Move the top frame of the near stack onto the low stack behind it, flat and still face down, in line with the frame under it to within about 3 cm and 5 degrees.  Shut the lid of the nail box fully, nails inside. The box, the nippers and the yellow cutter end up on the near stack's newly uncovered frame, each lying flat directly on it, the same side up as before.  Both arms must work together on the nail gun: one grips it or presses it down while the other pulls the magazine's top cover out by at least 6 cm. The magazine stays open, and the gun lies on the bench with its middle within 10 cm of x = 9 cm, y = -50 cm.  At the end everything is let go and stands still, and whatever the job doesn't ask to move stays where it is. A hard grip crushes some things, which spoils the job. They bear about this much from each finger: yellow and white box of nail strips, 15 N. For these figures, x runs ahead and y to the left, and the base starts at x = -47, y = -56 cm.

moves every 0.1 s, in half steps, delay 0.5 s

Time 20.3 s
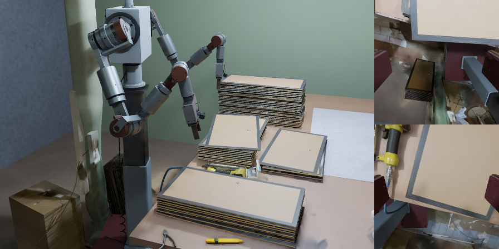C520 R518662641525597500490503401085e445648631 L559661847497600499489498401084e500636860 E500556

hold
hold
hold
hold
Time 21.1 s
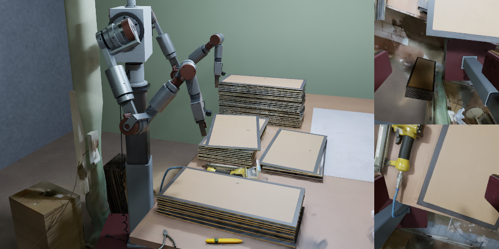C520 R524662649525597501494503400085e453648638 L557661857497600499494498400084e498636868 E500556

R618548655513506491500e551500581
R628550690513504489500e560494596
R624544713511502485500e563486602
R608536714507500484500e558480599
R584526693503498484500e552476587
R560514653501498486500e540478568
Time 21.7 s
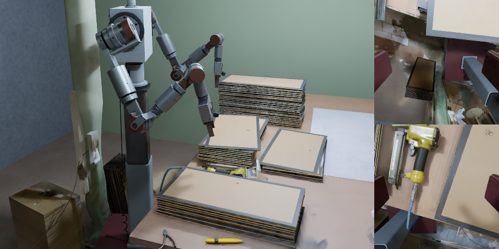C520 R538668665527596506489509401085e458648645 L557661857497600499494498400084e498636868 E500556

R532504594499498490500e525486541
R512500537e509494515
R502500506
hold
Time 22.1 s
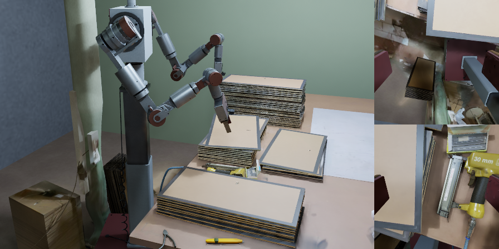C520 R562678707537592511488517402085e469646664 L557661857497600499494498400084e498636868 E500556

hold
hold
L504504498500500498500e496502502
L512516495496502494500e488508505
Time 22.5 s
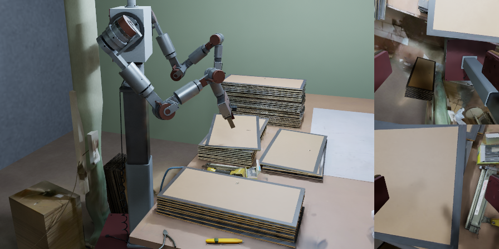C520 R568679724542590512491517402085e474643673 L557661857497600498494498400084e497636868 E500556

L523530491491504488500e477514509
L531542488489506483500e465522514
L537550486487508477500e453526519
L541552486486508473500e445528523
L541550486486508471500e441528524
L541544488486508469500e437526526
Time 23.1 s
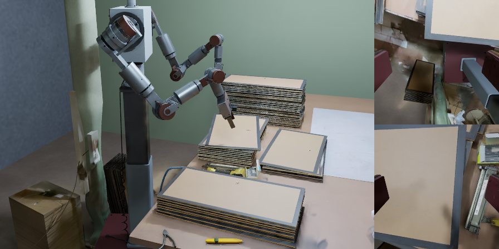C520 R568679724542590512491517402085e474643673 L559663856500600496492496400084e496637869 E500556

L539538490488506469500e437524526
L536530494488506469500e437520524
L530522496490506471500e441516522
L524516501492504474500e447512521
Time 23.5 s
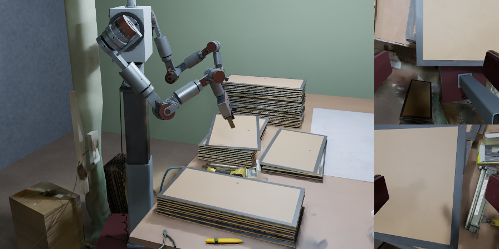C520 R568679724542590512491517402085e474643673 L568673853518597486485488402084e486642873 E500556

L518510501495502478500e455510517
L512504503497502482500e467506512
L506502502497502490500e480504507
Le492500504
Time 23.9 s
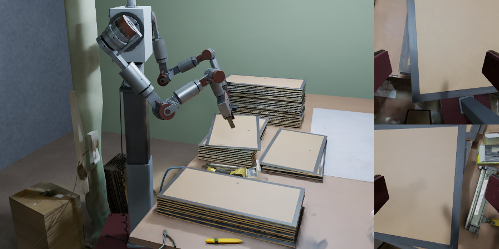C520 R568679724542590512491517402085e474643673 L577679850540588475477484404084e474647877 E500556

hold
hold
hold
hold
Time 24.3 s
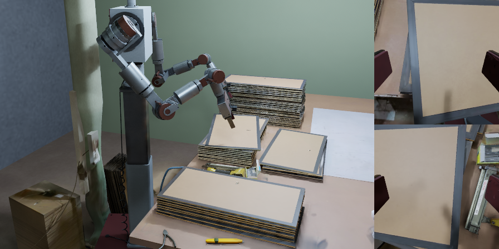C520 R568679724542590512491517402085e474643673 L580681850552581471472484405084e465649881 E500556

R500512500 L504512500
R502524498 L510522499
R502528498 L512526499
R500530498 L512526499
R500530498 L510526499
R500528498 L510524499
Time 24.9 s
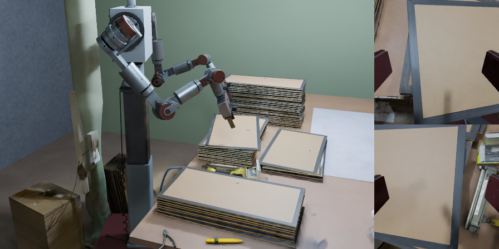C520 R568679724543590512491517402085e474643673 L581681851552580471472484405084e465649881 E500556

R500526498 L510522499
R500526498 L512522499
R500528498 L512524499
R500528498 L512526499
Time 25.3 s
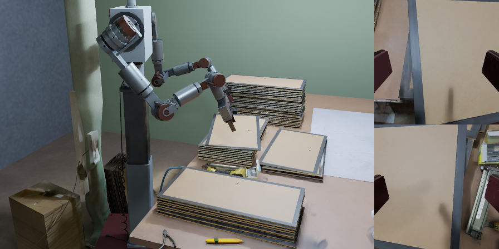C520 R569685724543590512490517402085e473644672 L583687851552580471472484405084e465649881 E500556

R500528498 L512526499
R500530500 L512524499
R500530498 L510524499
R500526498 L510522499
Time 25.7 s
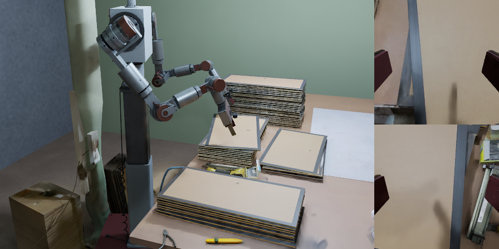C520 R569690723543590512490517402085e471645672 L585692851552580471472484405084e466649880 E500556

R500526498 L510524499
R500526500 L510526499
R500528500 L508526500
R500528498 L510526499
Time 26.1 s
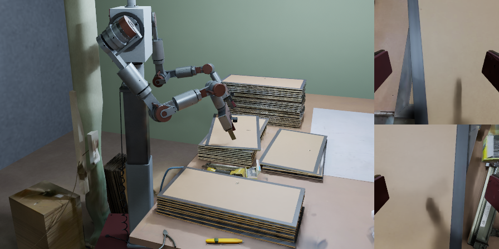C520 R570696723543590511490517402085e470646671 L587698851552580472472484405084e467649879 E500556

R498516498 L506516500
R498516500 L502514500
R500522500 L502520498
R500518500 L502516498
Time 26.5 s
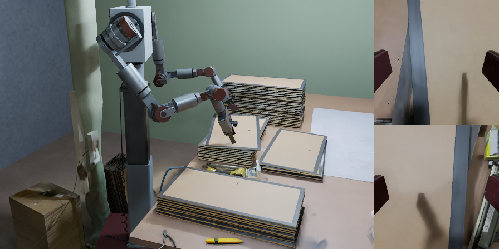C520 R570702723543590511490517402085e469646671 L589703852552580472472484405084e468648879 E500556

R498514500 L500514500
R498516500 L500516500
R500516500 L500516500
R500508506500500500494 L500508494500500500494
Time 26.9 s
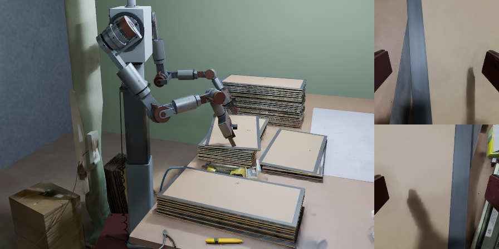C520 R570706722543590511490517402085e468647671 L590707852552580472472484405084e469648878 E500556

R503502512500500500494 L499502488500500500494
R502500508500500500488 L499500490500500500488
R500500508500500500488 L499500490500500500488
R501500512500500500488 L499500488500500500488
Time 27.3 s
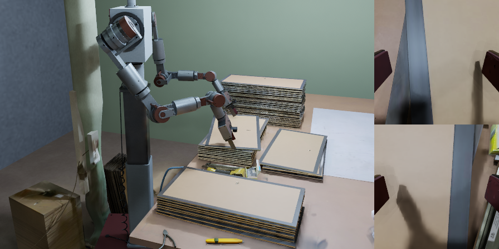C520 R570709722543590511490517402085e468647671 L591711851552580472472484405084e469648878 E500556

R503500510500500500488 L499500490500500500488
R502500504502500500488 L500500496500500500488
R500500504502500500492 L500500496498500500491
R496498508504500502495 L500500496498500500494
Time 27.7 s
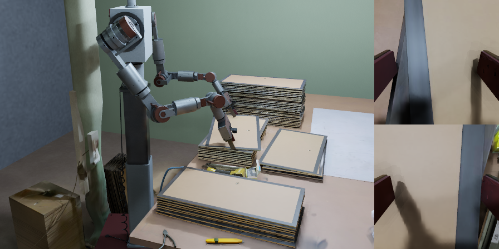C520 R570711723543590511490517402072e468647672 L591711850552580472472485405072e469649877 E500556

R498498506 L500500494500500500494
R498492506 L498494492500502500494
R500486506502500500506 L500486496498502500505
R500478506 L500478496
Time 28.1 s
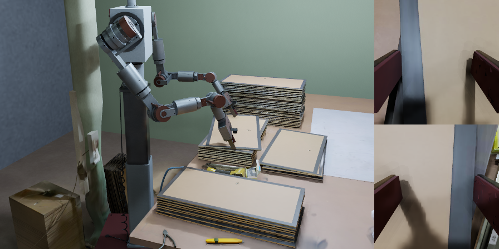C520 R570711722543590509490515402061e468646672 L591711850553580473474485405062e469649876 E500556

R500472506 L500474494
R500478506 L500480494
R500490506 L500490496
R500496506 L500498494
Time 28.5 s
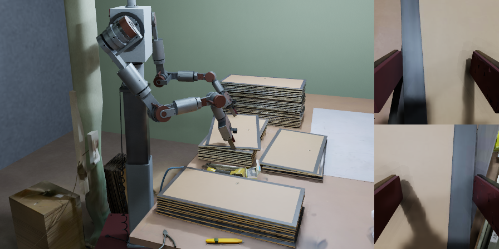C520 R570711723542590510490515402060e469646672 L591710851553580473474486405060e469649876 E500556

R500496506 L500500494
R500496506 L500500494
R500498504 L500500494
R500498506 L500500494
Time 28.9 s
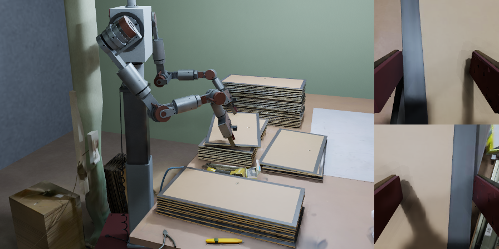C520 R569707722542590509489515402060e469646672 L591706850553580473473485405060e469649877 E500556

R500498506 L500498494
R500498506 L498500494
R500496506 L498500494
R500498506 L500500496
R500498506 L500498494
R500498504 L500500494
R500498506 L500500494
R500498506 L500500494 B505502497
R500498506 L500500494 B509504494
R500498506 L500498494 B514506491
R500498506 L500500496 B517508490
R500498506 L500500494 B518509488
R500496506 L500500494 B518509488
R500496506 L500500496 B518509488
R500498506 L500498494 B518509487
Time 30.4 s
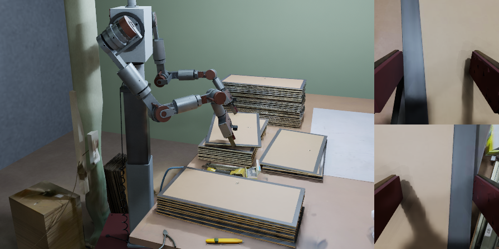C520 R570707722542590509489515402060e469646672 L592707850552581473473485405059e470649877 E500556

R501498506 L497498494 B518508488
R501498506 L497500494 B518508488
R501498506 L499500494 B518508488
R501498506 L500500496 B518509488
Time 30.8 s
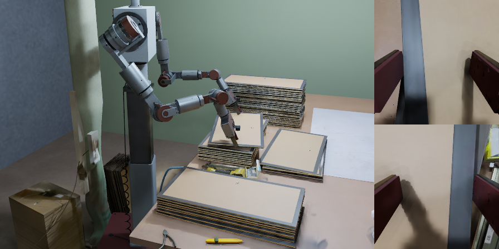C520 R574707721542590508487515402060e472646673 L598707849552581471471485405059e477649878 E500556

R501498506 L499500494 B518509488
R501498506 L499500494 B518509488
R501498506 L499500494 B518509487
R501496506 L499500494 B518509488
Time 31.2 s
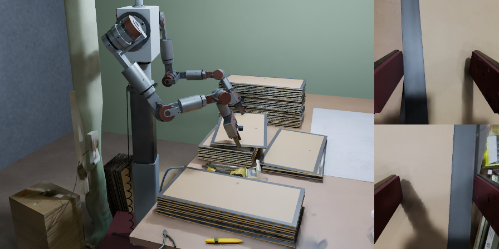C520 R577707720542590508485515402060e474646674 L605706847551581470469485406059e484649879 E500556

R501498506 L499498494 B518509488
R501498506 L499500494 B518509487
R501496506 L499500494 B518509488
R501498506 L497500494 B518509488
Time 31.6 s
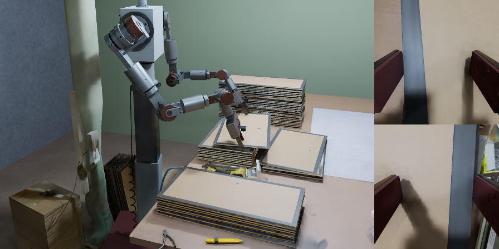C520 R581707719542590507483515403060e477646676 L611706845551581469467485407059e491649880 E500556

R501498506 L497500494 B518508488
R501498506 L499500496 B518508488
R501498506 L499500496 B518508488
R501498506 L499500494 B518509487
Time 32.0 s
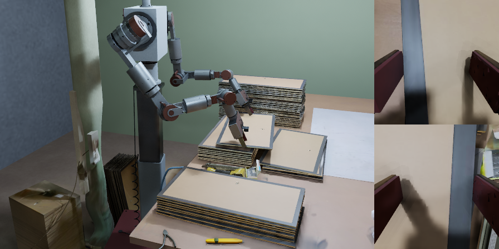C520 R585707717542590506481515403060e480646677 L617707843550581468465485408059e498649880 E500556

R501498506 L499498494 B518509487
R501496504 L499498494 B518509488
R501496506 L499500494 B518509488
R501498506 L499500494 B518509488
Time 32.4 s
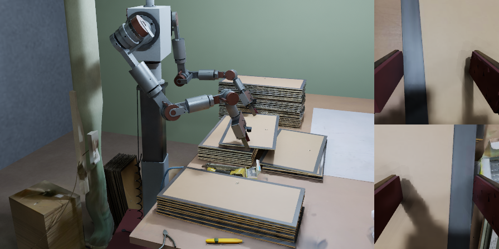C520 R588707716542590505478515404060e483646677 L624706841549581467463485408059e506649881 E500556

R501498506 L497500495 B518509488
R501498506 L499500494 B518509488
R501498506 L499500494 B518509488
R501498506 L499500494 B518509488
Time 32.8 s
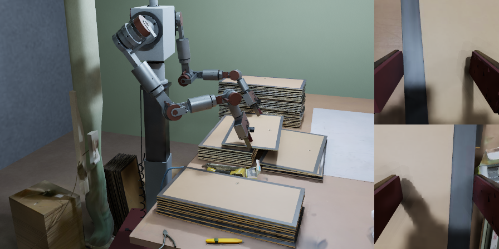C520 R592707714543590504476515404060e485646678 L630706839548581466461485409059e513649881 E500556

R501498506 L497500495 B518509488
R501498506 L499498496 B518509487
R501498506 L499500496 B518509487
R501498506 L499500494 B518509487
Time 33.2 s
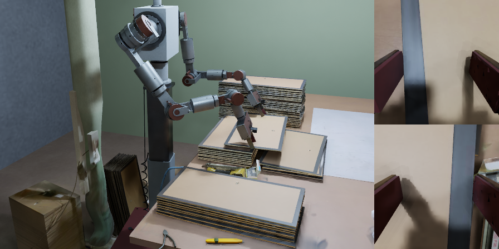C520 R595707713543590503474515405060e488646679 L636706836548581465459485410059e520649881 E500556

R501498506 L499500494 B518509488
R501496506 L499500494 B518508488
R502496506 L497500495 B518508488
R502498506 L497500495 B518508488
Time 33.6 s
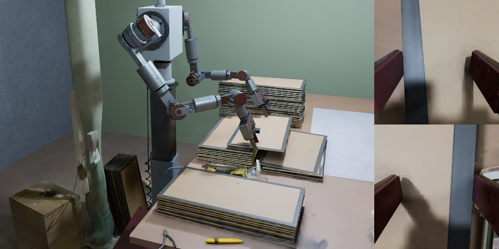C520 R599707711543590502472515405060e491646680 L642706834547581464457485411059e527649881 E500556

R502498506 L498500494 B518509488
R502498506 L498500494 B518509488
R502498506 L498498494 B518509488
R502498506 L498500494 B518509488
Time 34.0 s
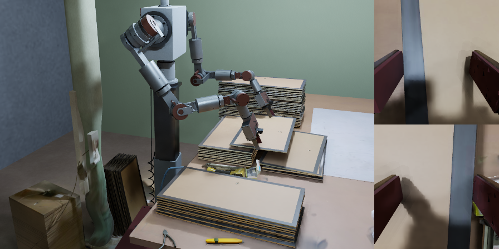C520 R602707709543590501470515406060e494646680 L649706831546581463455485412059e534649881 E500556

R502498506 L499500496 B518509488
R502498506 L498500494 B513507491
R502496506 L498498494 B509505494
R502498506 L498498494 B504503496
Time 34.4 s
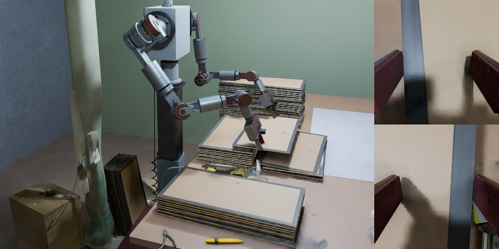C520 R606707708543590500468515406060e496646681 L655706828545581462453485413059e542649880 E500556

R502498506 L496500495
R502498506 L499500496
R502498506 L498500494
R502498506 L498500494
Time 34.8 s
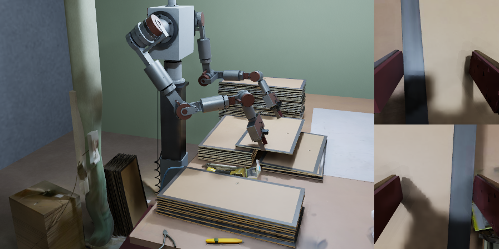C520 R609707706543590499466515407060e499646681 L660706825544581461451485414059e548649880 E500556

R501498504 L498500494
R500498506 L498500494
R511498501 L507500489
R522496495 L518500484
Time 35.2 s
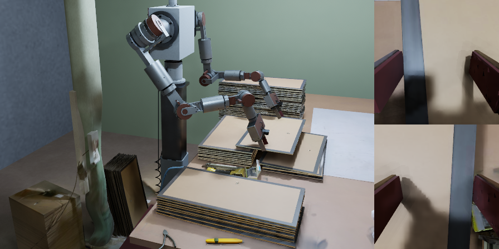C520 R609707705543590499466515407060e500646681 L661706825544581461451485414059e550648880 E500556

R527496493 L526498481
R526496496 L526496483
R525496494 L526496483
R525496494 L526498481
R525496494 L526498481
R525498494 L524498482
R516498499 L515498487
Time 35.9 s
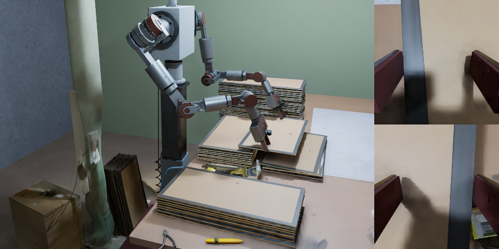C520 R613707704543590499466515407060e502644681 L665707823544581461451485414059e553647878 E500556

R516496499 L515498487
R522496495 L520500483
R527496493501502497500 L526498481
R525496494 L524498482500502500500
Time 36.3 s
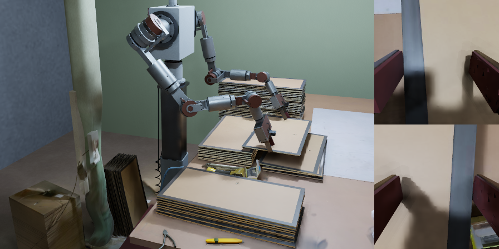C520 R618707701543590499465515407060e506642680 L670707820544581461451485414059e559645876 E500556

R525496494 L524496482
R527496493 L526496483
R528496495 L526498481
R525496494 L526498481
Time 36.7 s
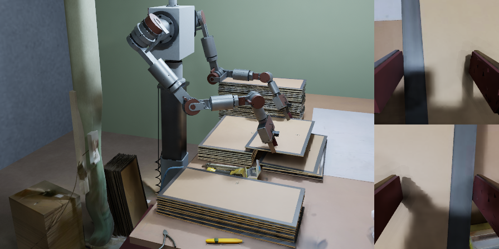C520 R622707699543590499465515407060e510640680 L674707818544581461451485414059e563643873 E500556

R516496499 L515498487
R516500499e518488490 L515500487
R522502497e522482491 L520504485498502501500
R525502492500502500500 L524502482
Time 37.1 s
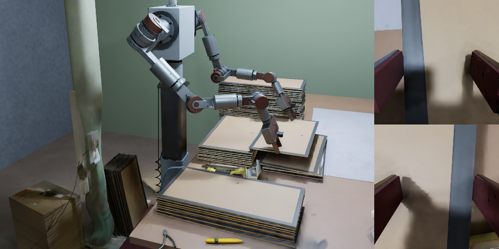C520 R626707697543590499465515408060e514638679 L680707816544581461450485414059e568640871 E500556

R525502494 L524502482
R525502494 L526504481
R525500494 L526504481
R520500498 L520500485
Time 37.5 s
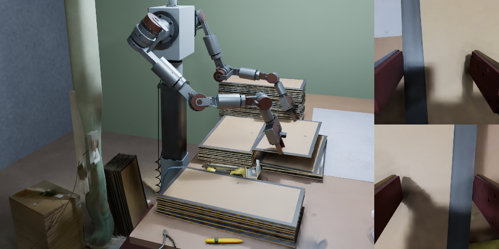C520 R630707695543590499465515408060e517635678 L684708814543581461450485415059e573638868 E500556

R513510500 L509510489
R508522504 L504522492
R506526505 L502528493
R508524504 L502526493
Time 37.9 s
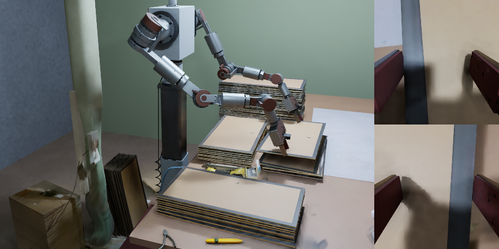C520 R635708693543590498464515408060e522631678 L689709811543581460449485415059e579634866 E500556

R506524505 L502526493
R506522505 L502524493
R504524505 L502524493
R504524505 L500524494
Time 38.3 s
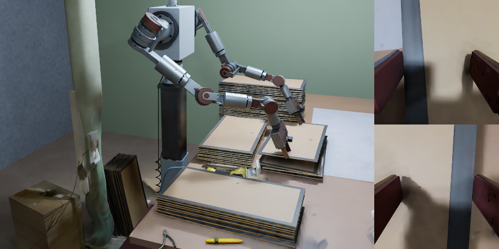C520 R637712692543590498464515408060e525629679 L691712810543581460449485415059e582631863 E500556

R504524505 L500526494
R504518505 L500520494
R503514503 L500514494
R502514506 L499516496
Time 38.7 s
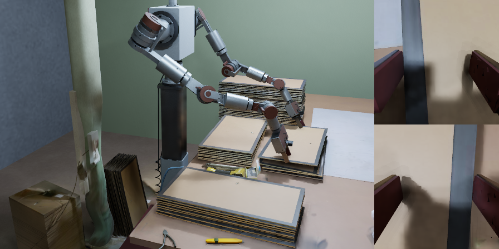C520 R637718692543590498464515408060e527627681 L692718810543581460449485415059e585628861 E500556

R502508506 L498510494
R504500505 L500500494
R499496496502500499524 L503496503500502500525
R496492487502500499524 L506496511500502500525
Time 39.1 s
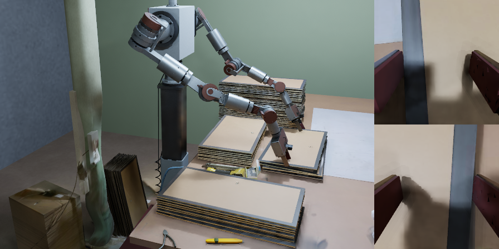C520 R637723692543590498464515408060e529625682 L692723810544581460449485415059e588625859 E500556

R496496493502500499510 L506496506500500500509
R494504495
R498490501 L500488500
R500476500 L500476500
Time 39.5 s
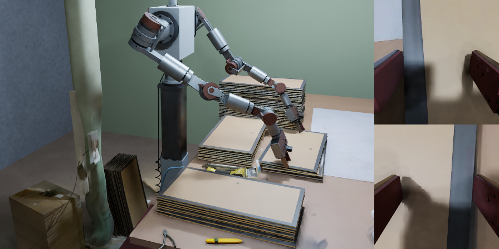C520 R638724692543590499464516408067e529624683 L692724809543580459449485415066e589623857 E500556

R499472498 L499474503
R499474498 L499474503
R497484499 L498484501
R497484499 L498484501
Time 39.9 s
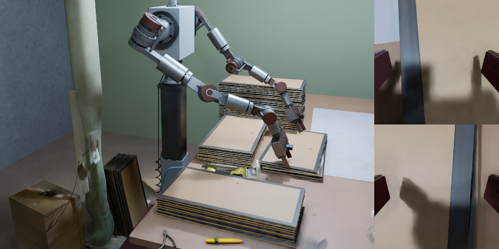C520 R638721692544590500465517408083e528626681 L693723809543580459448484416083e590622858 E500556

R497478499 L500478500
R499472498 L501474502
R499472498 L501472502
R499474498 L499474503
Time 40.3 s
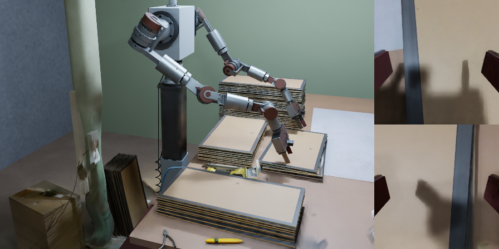C520 R639716692544590500465518408083e526628680 L693717808543580458448484416083e586627861 E500556

R498474501 L500474500
R498472501 L500474500
R499478498 L500478500
R499492498 L501490502
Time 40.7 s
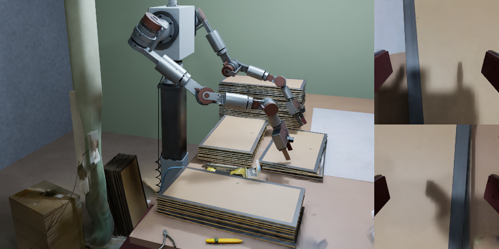C520 R639711692544590500465518408083e525629678 L693712808543580458448484416083e584628862 E500556

hold
Re501498491
Re501498489
hold
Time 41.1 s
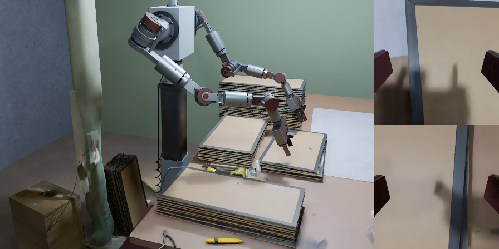C520 R638705692544590500465518408083e524629677 L693706808543580458448484416083e583630864 E500556

hold
hold
R491502492503504501500e496504493
R472506471508510506500e481514479
